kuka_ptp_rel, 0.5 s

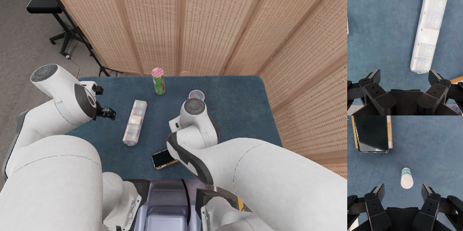R joints 21 -4 10 -153 0 150 -132, 363 -35 126, 1 0 -100, 88 47 1, 63. L joints 61 -38 -41 -155 -28 121 -11, 339 370 241, 0 -1 -100, 14 -99 1, 85. Camera 149 0 854, 38 6 -92, 15 -99 -1

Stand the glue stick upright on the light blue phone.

R: PTP_REL {A1 -0.20, A2 1.39, A3 0.01, A4 0.32, A5 -1.12, A6 0.84, A7 0.60}
R: GRIP(63.6)
L: GRIP(85.0)
